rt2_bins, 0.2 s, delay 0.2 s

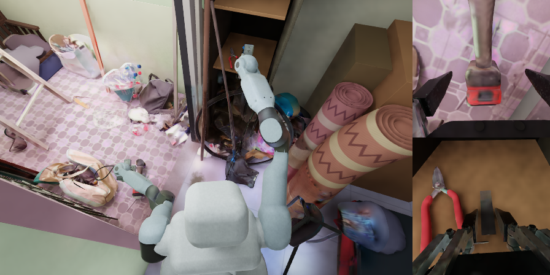R 898 -270 728, 77 -23 -59, -28 -96 0, 28. L 475 506 82, 14 0 -99, 0 -100 0, 101. Camera -81 24 1535, 52 -3 -85, -7 -100 -1

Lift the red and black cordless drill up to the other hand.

0 128 128 128 128 128 128 174 128 128 128 128 128 128 0
